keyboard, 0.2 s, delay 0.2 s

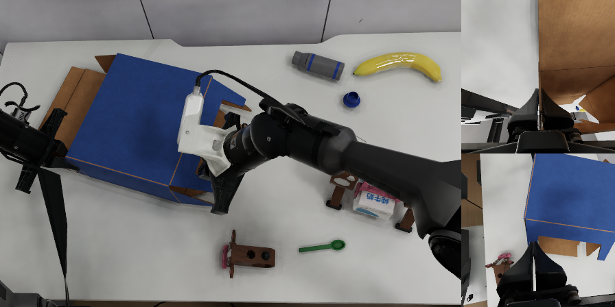R -78 692 263, -52 85 7, 13 0 99, 0. L -350 781 319, 49 87 -10, 30 -7 95, 2. Camera 851, -5 92 40, 100 5 0

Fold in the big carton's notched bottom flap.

R> d1 r1 L> x2
